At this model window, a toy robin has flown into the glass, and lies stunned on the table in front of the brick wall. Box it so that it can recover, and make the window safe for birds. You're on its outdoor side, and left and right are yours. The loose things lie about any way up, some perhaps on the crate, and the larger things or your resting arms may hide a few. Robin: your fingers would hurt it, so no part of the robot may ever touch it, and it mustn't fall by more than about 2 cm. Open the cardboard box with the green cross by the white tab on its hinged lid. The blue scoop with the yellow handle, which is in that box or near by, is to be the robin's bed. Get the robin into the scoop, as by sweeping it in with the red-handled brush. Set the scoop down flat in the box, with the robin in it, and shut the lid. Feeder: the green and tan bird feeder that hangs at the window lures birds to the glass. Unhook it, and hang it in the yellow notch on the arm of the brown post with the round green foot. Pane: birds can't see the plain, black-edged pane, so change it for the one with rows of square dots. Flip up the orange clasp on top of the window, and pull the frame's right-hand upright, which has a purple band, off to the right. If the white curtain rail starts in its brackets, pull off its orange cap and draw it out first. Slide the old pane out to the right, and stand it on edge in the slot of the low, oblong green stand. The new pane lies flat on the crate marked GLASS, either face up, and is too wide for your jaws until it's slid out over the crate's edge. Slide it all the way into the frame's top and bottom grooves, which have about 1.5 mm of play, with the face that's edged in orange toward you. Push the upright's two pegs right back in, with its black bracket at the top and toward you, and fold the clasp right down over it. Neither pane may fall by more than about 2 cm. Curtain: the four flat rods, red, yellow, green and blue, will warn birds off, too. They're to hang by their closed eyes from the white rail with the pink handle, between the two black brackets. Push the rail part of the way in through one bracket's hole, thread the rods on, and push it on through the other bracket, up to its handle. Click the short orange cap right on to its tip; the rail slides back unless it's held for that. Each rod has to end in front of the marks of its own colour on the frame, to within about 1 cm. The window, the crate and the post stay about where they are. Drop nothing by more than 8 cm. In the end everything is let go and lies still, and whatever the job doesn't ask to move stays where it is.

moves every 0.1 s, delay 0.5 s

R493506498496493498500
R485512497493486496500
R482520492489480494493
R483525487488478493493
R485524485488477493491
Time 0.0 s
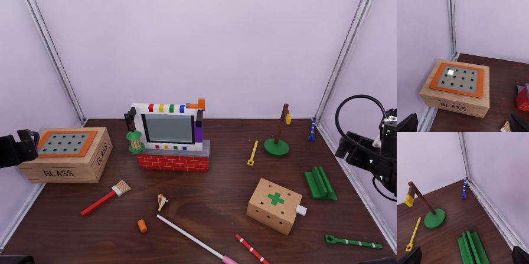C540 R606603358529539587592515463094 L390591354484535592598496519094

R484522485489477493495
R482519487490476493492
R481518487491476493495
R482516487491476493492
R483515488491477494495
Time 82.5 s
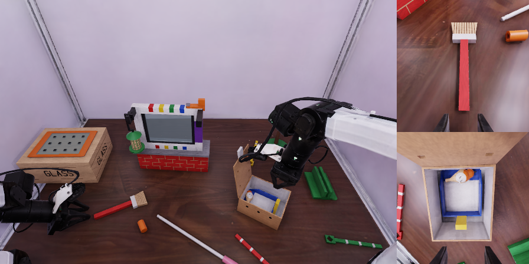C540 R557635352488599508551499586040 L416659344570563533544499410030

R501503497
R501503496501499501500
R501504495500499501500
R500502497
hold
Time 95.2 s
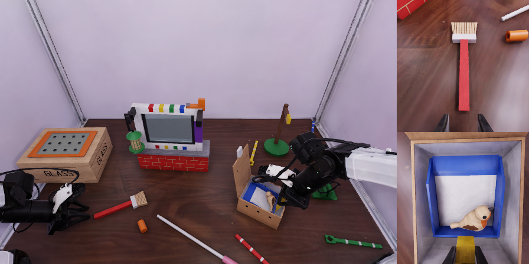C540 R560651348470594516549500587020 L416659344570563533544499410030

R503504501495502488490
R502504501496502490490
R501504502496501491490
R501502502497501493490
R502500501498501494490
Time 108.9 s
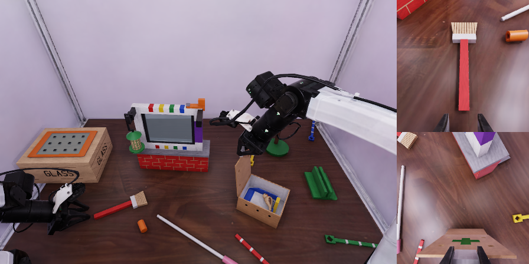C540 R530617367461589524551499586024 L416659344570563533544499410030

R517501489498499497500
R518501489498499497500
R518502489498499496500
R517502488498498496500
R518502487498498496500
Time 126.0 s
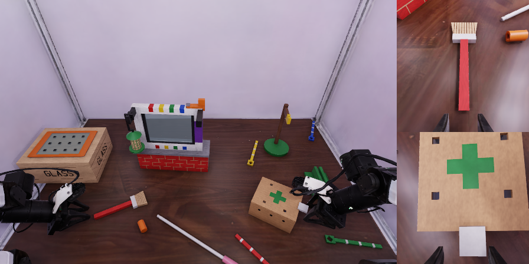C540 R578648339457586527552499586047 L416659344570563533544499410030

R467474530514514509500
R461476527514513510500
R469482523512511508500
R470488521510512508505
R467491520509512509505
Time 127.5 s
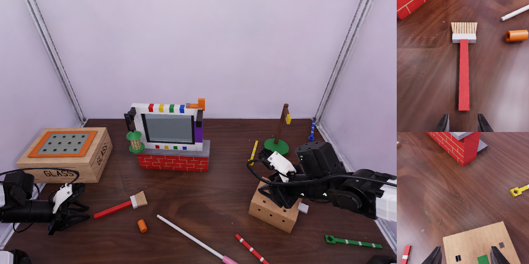C540 R543635351450566555569493572051 L416659344570563533544499410030

R448463522514511516506
R451462522513511516500
R451462522513511516500
R450462521513512516500
R451464519513511516500
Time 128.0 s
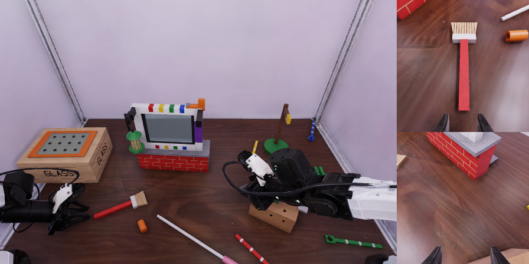C540 R529636353449562560572492569053 L416659344570563533544499410030

R451466518512511516500
R452466518512511516500
R454465517512511515500
R453465516512511515505
R453466515511511515505
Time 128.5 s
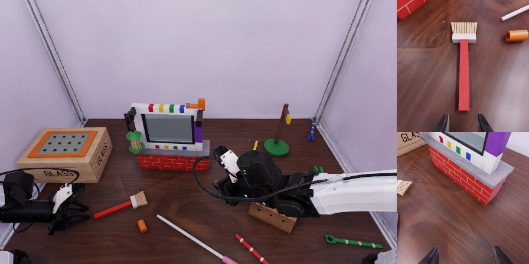C540 R511633357449552568576491564057 L416659344570563533544499410030

R455468515511511515500
R455469514511511515500
R455470513511511514500
R457470513510511514500
R456470512510511514500
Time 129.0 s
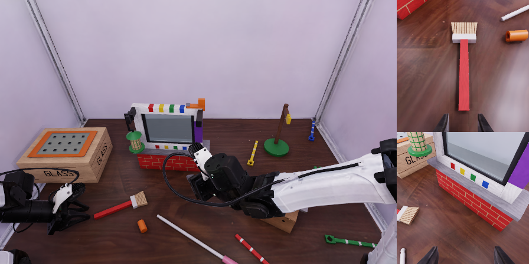C540 R494630361450542576581491558061 L416659344570563533544499410030

R457471511509510514500
R459473509509510513500
R472476506507508511500
R478479505507507510500
R481480506506506509500
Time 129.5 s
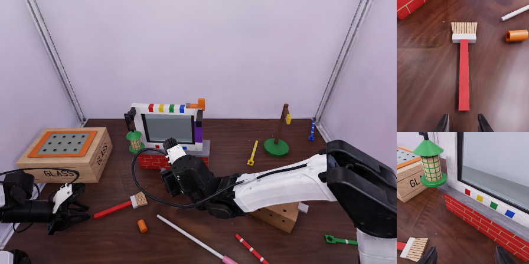C540 R476628366453532583585491552061 L416659344570563533544499410030

R479479507506505509500
R480481505506504508500
R484482503505504507500
R488482501505504506500
R490482501505503506500
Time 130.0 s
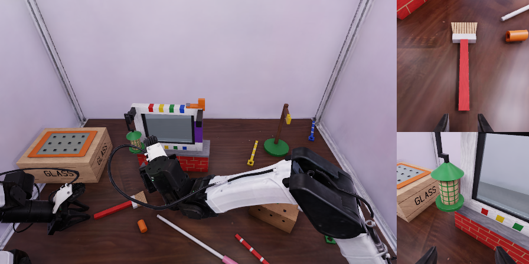C540 R464626369456524587588494547061 L416659344570563533544499410030

R490483501504503506500
R489485502504503507500
R488485502504503507500
R491486502503503506500
R494485501503503506500
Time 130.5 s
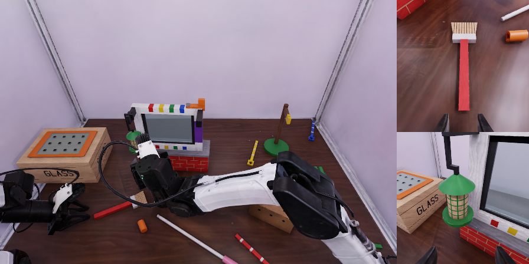C540 R459625372457521588589495545061 L416659344570563533544499410030

R496484500503503506500
R497484500503503506500
R498485500503503505500
R498485500503503505500
R498485500503503505500
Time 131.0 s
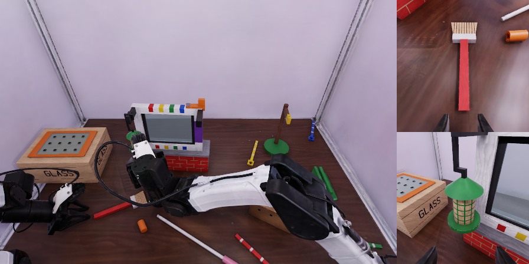C540 R456626373456519588589496545061 L416659344570563533544499410030

R498486499503503505500
R498490498502502504500
R499495498
hold
hold
hold
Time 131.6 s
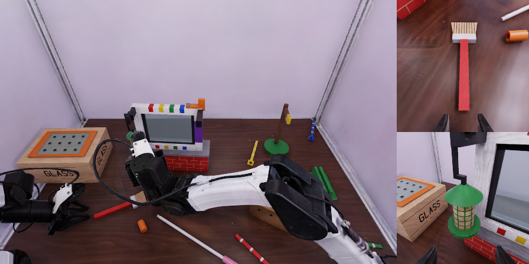C540 R455623373457516589590497544061 L416659344570563533544499410030

hold
R497509513498499496500
R494518525497499493500
R494519525497499492500
R495519528497499493500
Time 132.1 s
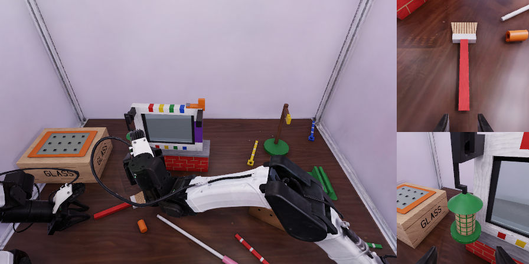C540 R455621372458514590591499542061 L416659344570563533544499410030

R495514529497499494500
R490506523498499497500
R489504517499498498500
R491503511499498499500
R491503509500499499500
R495503508
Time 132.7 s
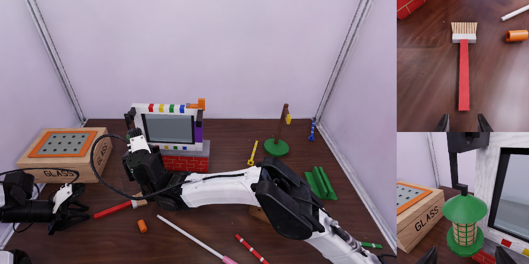C540 R452624379459515590591497541061 L416659344570563533544499410030

R498503506
R501506505498499497500
R502505504498498497500
R502505504498498497500
R502505504498499497500
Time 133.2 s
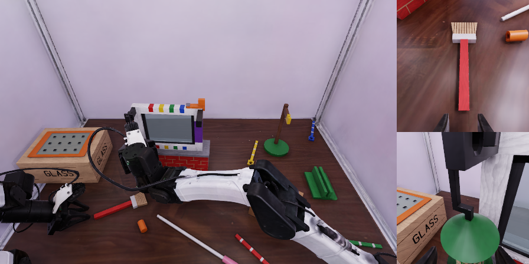C540 R448623384459513591591500541061 L416659344570563533544499410030

R502504504498499497500
R502503503
R500500501499499499460
R499498500500499501460
R499496499500500501460
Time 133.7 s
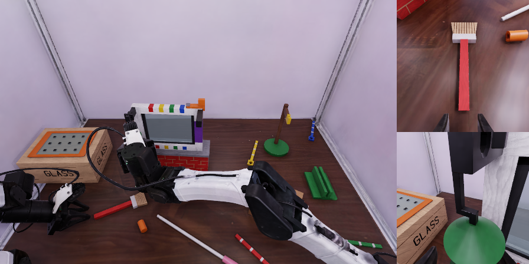C540 R447623385459513590591500541061 L416659344570563533544499410030

R500498499500500501471
R500498499500500501471
R500498499500500501471
R501488498
R502478498
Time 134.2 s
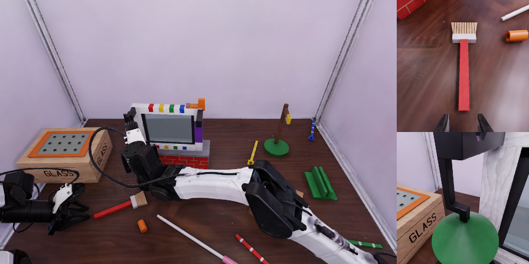C540 R448625386459515590591498542030 L416659344570563533544499410030

R502477498
R501475498500500500490
R501473498
R500471499
R499472498502499503490
R499473498503499504490
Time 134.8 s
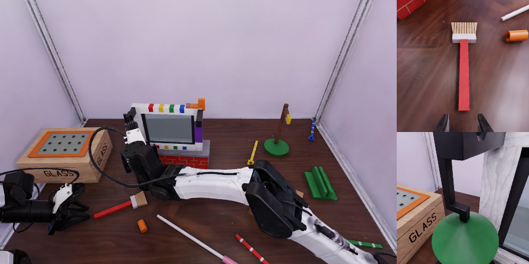C540 R448625386459516590591497542030 L416659344570563533544499410030

R499475498503499504490
R499476498503499503490
R499476498503499503490
R499475498503499503490
R499476498503499503490
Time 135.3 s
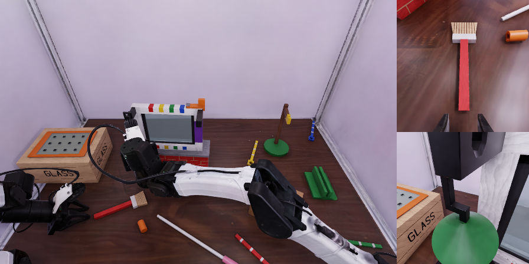C540 R448624386461518590591497541030 L416659344570563533544499410030

R499477498503499503490
R500479498502499503490
R500483499502499503490
R500490500501500503490
R500498501
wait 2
R498501498
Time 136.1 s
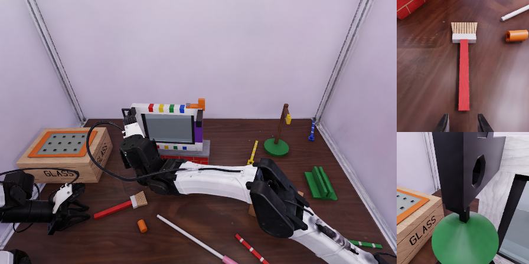C540 R448618386459516590591497542030 L416659344570563533544499410030

R496501495
R495501493500499502490
R495500492
R493501490
R492501487500498502490
R490501485500498502490
R490501485500498502490
R490501484500498502490
R491501486
R493504489499498501490
R496508492
R498510495
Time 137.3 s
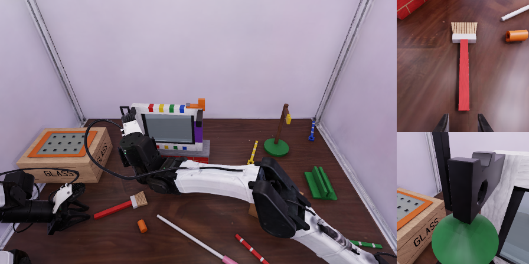C540 R447618384458516589590496543030 L416659344570563533544499410030

R498511495
R498511495
R498511495
R498511495
R498511495
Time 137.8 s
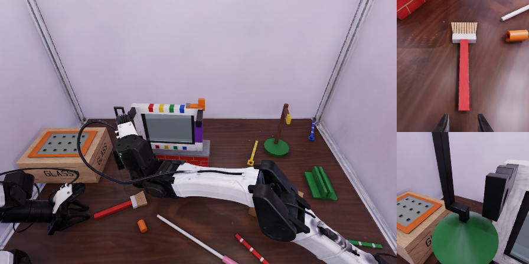C540 R445615381455513588589499545030 L416659344570563533544499410030

R498510496
R499510498
R501510500
R501510501
R501510501
R501510501500501497490
R501509501500501497490
R501509501
R501509501
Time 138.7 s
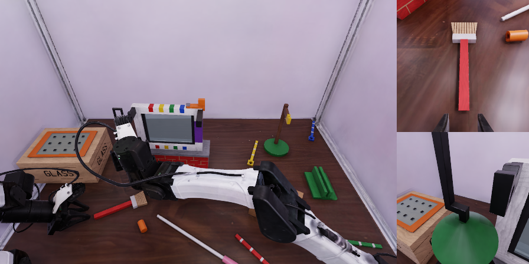C540 R444615379454513588589500546030 L416659344570563533544499410030

R501508501
R501508501
R501508501
R500508501
R500508501
R500506501
R500506501
R499505500
R499503500
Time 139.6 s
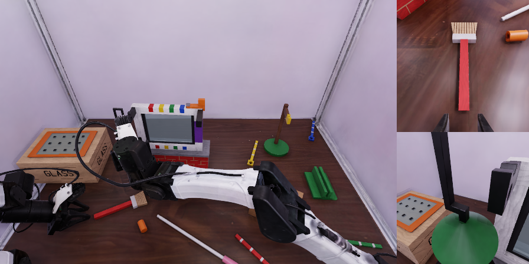C540 R444616380455514588589500545030 L416659344570563533544499410030

R499502500
R500501500
hold
hold
hold
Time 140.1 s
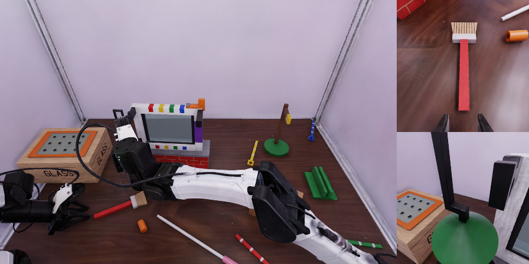C540 R444617380455514588589498545030 L416659344570563533544499410030

R503506490497501500490
R507514480495502499490
R507503472496500503490
R506477468499499511490
R518452480502499516490
R532435495504500520490
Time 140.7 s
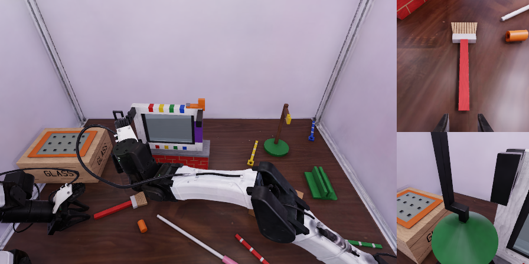C540 R444618380456515588589498545030 L416659344570563533544499410030

R529435505504501520490
R522441509504501519490
R524455510503501516490
R535473506502500510490
R543479504501500507490
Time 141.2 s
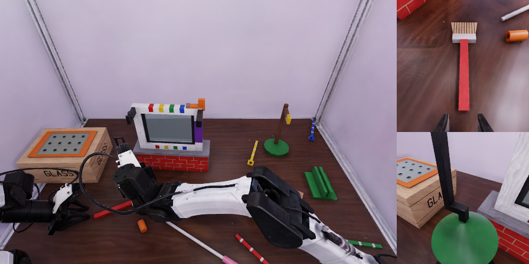C540 R449633369456525586588492547030 L416659344570563533544499410030

R530468504502500510490
R529462505503500512490
R531463504503499513490
R541472503503499510490
R530471505503500510490
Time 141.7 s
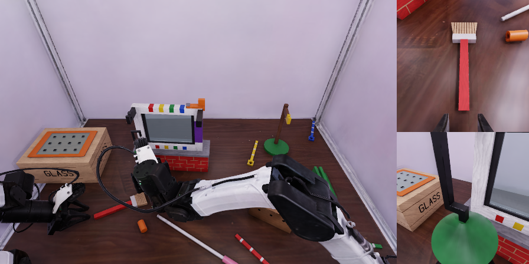C540 R462630370457522588589494545030 L416659344570563533544499410030

R529470506503500510490
R530471504503499510490
R540477502503499508490
R544476505503499509490
R542475506504499510490
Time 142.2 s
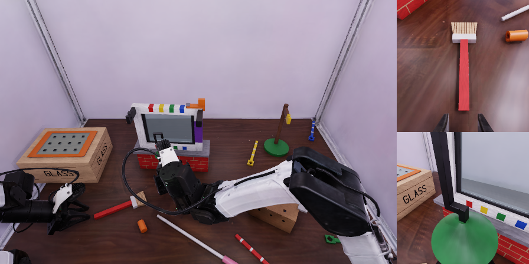C540 R477631370459522588590494543030 L416659344570563533544499410030

R539476505504498509490
R538478505504497509490
R538479505504496508490
R535479506504495508490
R534480509505495508490
